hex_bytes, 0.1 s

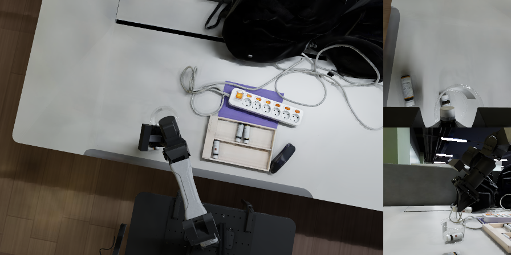R -127 1350 82, -55 78 30, 19 -24 95, 17. Camera 1508, -1 100 7, 100 1 0

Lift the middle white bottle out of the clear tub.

76B71F7FB8447F0816D82
